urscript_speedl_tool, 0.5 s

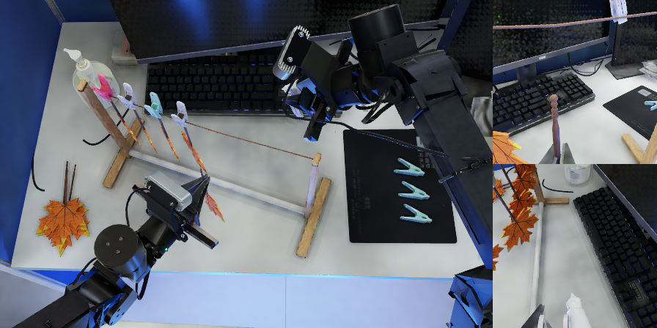R 28 679 392, -70 66 27, 37 1 93, 16. L -120 774 289, 59 10 80, 80 -2 -60, 2. Camera 987, -6 92 38, 100 6 0

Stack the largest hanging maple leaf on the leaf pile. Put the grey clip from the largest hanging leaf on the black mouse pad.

speedl(in_tool([-0.121, 0.057, -0.006, 0.00, -0.31, 0.00]), a=5) # right
rq_move(255) # right
speedl(in_tool([-0.064, -0.122, -0.031, 0.28, -0.51, -0.13]), a=5) # left
rq_move(255) # left
